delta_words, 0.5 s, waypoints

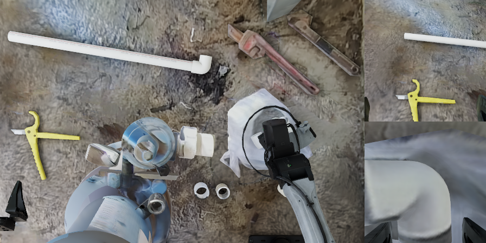R 321 998 -153, 27 95 15, 61 -5 -79, 64. L -386 754 -217, 2 55 84, 100 -2 -1, 98. Camera 1060, 4 99 -10, 100 -4 0

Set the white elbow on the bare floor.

R left 1 up 1 away 4 tipaway 1 open 1 L right 0 tipaway 0
